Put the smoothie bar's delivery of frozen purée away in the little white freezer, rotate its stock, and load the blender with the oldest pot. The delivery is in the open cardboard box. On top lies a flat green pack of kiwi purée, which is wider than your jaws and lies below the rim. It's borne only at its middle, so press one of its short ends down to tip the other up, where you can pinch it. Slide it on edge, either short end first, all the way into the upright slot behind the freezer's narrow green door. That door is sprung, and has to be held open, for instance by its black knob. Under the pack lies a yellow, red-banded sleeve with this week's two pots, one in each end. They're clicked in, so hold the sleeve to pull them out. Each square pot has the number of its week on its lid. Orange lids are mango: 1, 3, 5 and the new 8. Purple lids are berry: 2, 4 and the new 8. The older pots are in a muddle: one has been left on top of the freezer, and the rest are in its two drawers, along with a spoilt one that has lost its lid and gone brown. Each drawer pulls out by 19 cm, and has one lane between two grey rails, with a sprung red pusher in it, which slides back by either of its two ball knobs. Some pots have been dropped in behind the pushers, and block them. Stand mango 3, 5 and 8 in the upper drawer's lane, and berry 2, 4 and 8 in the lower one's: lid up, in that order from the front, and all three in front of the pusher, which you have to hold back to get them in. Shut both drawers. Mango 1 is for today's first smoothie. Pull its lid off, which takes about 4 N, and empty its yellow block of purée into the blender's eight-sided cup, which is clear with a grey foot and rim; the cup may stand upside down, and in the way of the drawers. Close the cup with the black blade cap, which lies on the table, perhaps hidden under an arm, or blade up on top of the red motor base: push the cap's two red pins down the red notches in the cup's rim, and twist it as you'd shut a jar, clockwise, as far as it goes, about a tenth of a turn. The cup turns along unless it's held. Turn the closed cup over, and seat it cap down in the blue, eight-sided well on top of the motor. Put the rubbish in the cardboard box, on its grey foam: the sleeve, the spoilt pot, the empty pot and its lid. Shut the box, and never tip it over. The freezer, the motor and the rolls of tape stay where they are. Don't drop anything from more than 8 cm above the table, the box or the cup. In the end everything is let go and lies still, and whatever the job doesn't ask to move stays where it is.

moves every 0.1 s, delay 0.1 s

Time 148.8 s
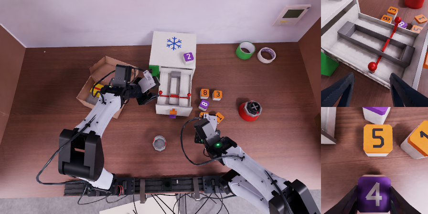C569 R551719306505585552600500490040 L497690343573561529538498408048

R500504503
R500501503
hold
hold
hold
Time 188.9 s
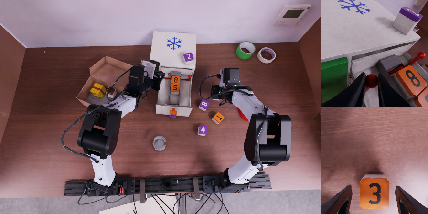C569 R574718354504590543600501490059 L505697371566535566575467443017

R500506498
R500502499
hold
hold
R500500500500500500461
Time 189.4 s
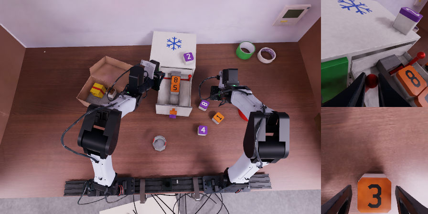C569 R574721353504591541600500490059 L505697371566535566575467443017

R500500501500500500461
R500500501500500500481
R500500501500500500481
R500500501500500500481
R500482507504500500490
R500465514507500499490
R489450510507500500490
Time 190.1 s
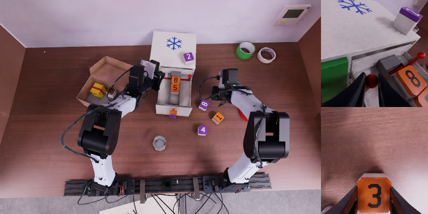C569 R574721352504592540600500490040 L505697371566535566575467443017

R477437509509500500490
R463430503509500500490
R452428501510500500490
R449433498509501500490
R450438495509503500490
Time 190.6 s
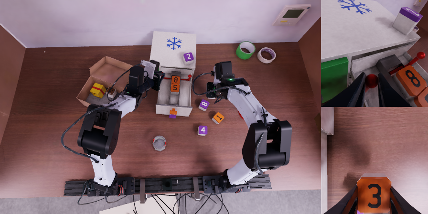C569 R562706349503593537600500493040 L505697371566535566575467443017

R454447495509504501490
R458454496509505501490
R463459496508505501490
R463464495508505501490
R461469495508504502490
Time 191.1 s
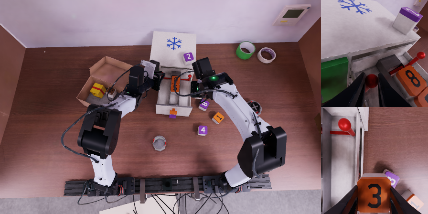C569 R544695344503593536600499494040 L505697371566535566575467443017

R460474493506504502490
R459479493505504501490
R458484495505504501490
R465489497504504501490
R469494501504504501490
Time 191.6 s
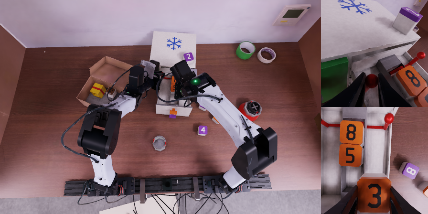C569 R527690340503593537600500494040 L505697371566535566575467443017

R472496505505504501490
R477496505505503501490
R485500505505502501490
R491501506505502501490
R493503506505502500490
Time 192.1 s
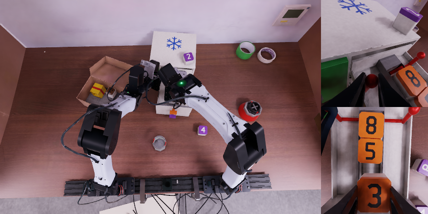C569 R519692339503593537600500491040 L505697371566535566575467443017

R495507502503501499490
R496506500
R498505499
R498503499
R498502499
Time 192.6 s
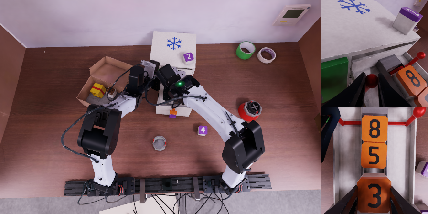C569 R517694341503592539600501490040 L505697371566535566575467443017

R498502499
R498505499
R498508499
R499509499
R499507500
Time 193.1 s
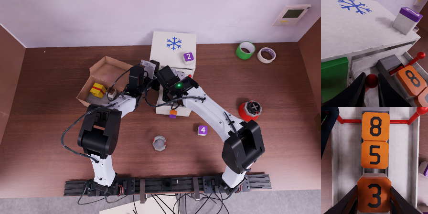C569 R517696341503592540600501491040 L505697371566535566575467443017

R499504499
R500502499
hold
hold
hold
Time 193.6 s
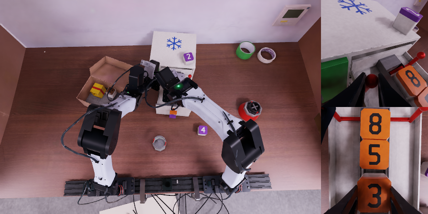C569 R517698341503592539600501490040 L505697371566535566575467443017

hold
hold
R500498500
R500498500
R499498500
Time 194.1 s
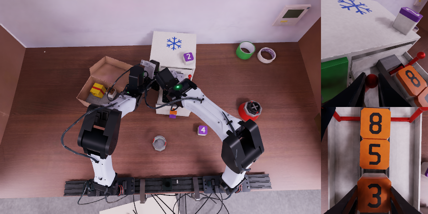C569 R517698341504592540600500490040 L505697371566535566575467443017

R499505500
R499512500
R499511499
R499506498
R498502499499500501521
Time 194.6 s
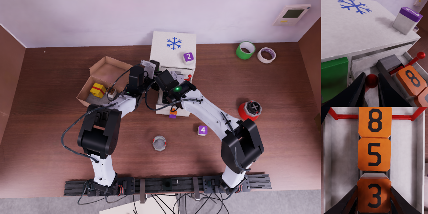C569 R517701341504591541599500490040 L505697371566535566575467443017

R499502499500500501521
R499502499500500501515
R499502498
hold
hold
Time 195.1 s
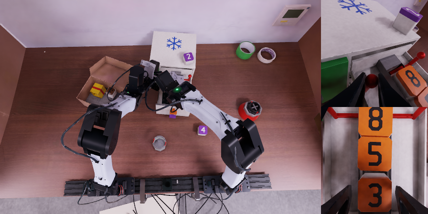C569 R517701341504591541599500490059 L505697371566535566575467443017

R497480503502499502500
R495461506504500504500
R494453500509500504500
R492450494515500505500
R496466478520500501500
R501483468523501498500
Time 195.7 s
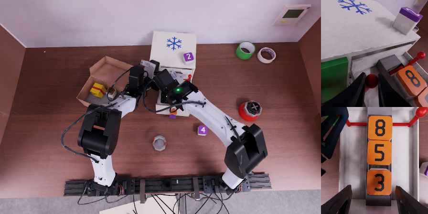C569 R514692338501588548600504492059 L505697371566535566575467443017

R507496474517503496500
R510501475517505495505
R509499475520506495505
R509496477518505496500
R509498484518505497500
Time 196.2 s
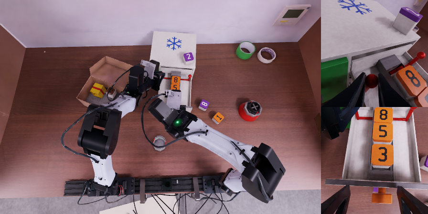C569 R512694325502575566600501495064 L505697371566535566575467443017

R511501491517506498500
R510503492513505497500
R510502499509505497500
R508501506507504499500
R507503508505503499500
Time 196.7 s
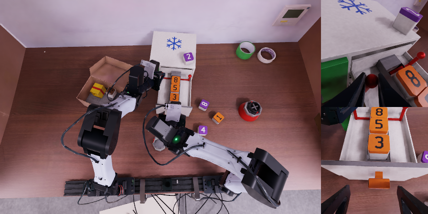C569 R513697320506564576600501492064 L505697371566535566575467443017

R507506506503502498500
R508507507502502497500
R508509507501502497500
R508511507501502496500
R509512507500502496500
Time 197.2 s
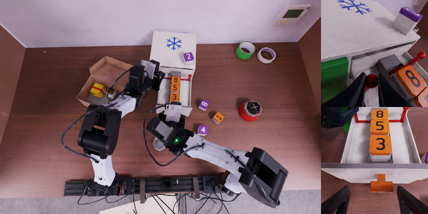C569 R513698321504562579600504491064 L505697371566535566575467443017

R509509506500502495500
R509506505500502496500
R508503505501501496500
R508503505501501496500
R508502505501502496500
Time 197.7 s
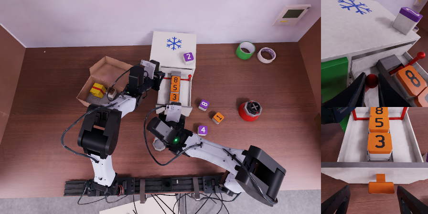C569 R513700322505562578600503491064 L505697371566535566575467443017

R508502505501502497500
R506502504500502497500
R504501502
hold
hold
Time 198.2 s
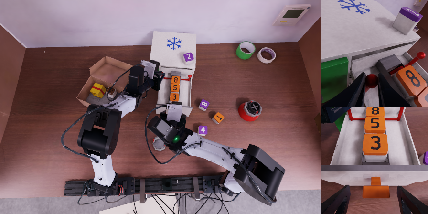C569 R515701323508561579599501490064 L505697371566535566575467443017

hold
hold
R499498501
R498498501
R498498501
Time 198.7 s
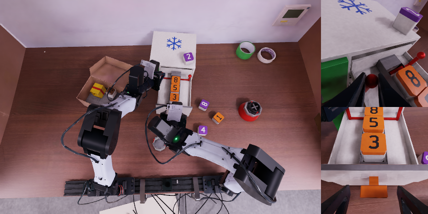C569 R516701323509562578599499489064 L505697371566535566575467443017

R498498501
R498498501
R498498501
R498498501
R498498501
R498499501
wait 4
L498500494501503502490
L496500489501506505490
L497501482502509507490
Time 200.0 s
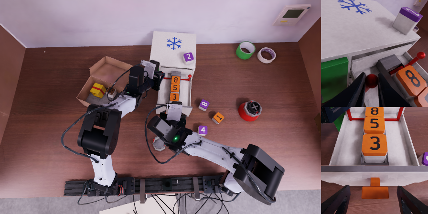C569 R515701323509562578599500489064 L505697371566536566575467443017

L499501477503512509490
L499500482504511508490
L499500488504509506490
L500500491505507505524
L500500493504506504524
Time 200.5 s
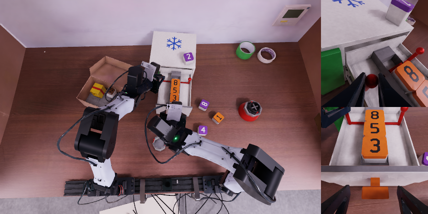C569 R515701323509562578599500489064 L504698366569540561572470438019

L499500494504505503518
L499498496503503502500
L498497497
L498495500
R500500503 L489485492
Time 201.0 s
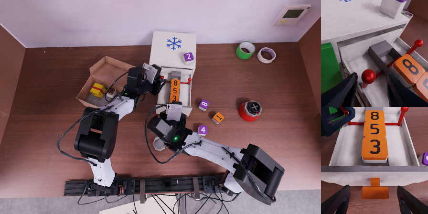C569 R515701323509562578599500489064 L505699364570541558570474433039

R501500507 L481476485501500501500
R501501510 L476470481
R501501515501499500500 L475475478504506506500
R501502519 L475488472503511511500
R502501516 L483497479503510510500
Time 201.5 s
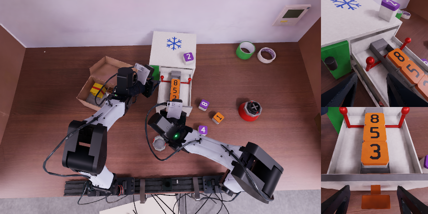C569 R515701326508561579599501489064 L495691357569545556570476433039

R505500525502500499500 L484498479506512512500
R506499534504500499500 L481500474505514515500
R506498529504500498500 L484499480505512512500
R506497531504500497500 L484494484509513512506
R507497536505500497500 L484497481507514513506
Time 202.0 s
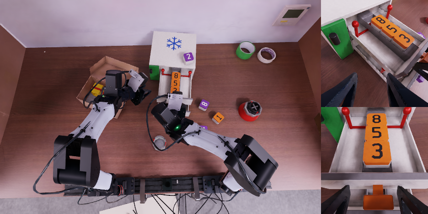C569 R516702336507559581599502490064 L487692346569556546563486424041

R507497538505500498500 L484496483507513512500
R507496539506500498500 L491490495509509508500
R507496541506500497500 L498489504508506504500
R507496539506500497500 L501490506505503501500
R507495540505500498500 L501491507504501500500
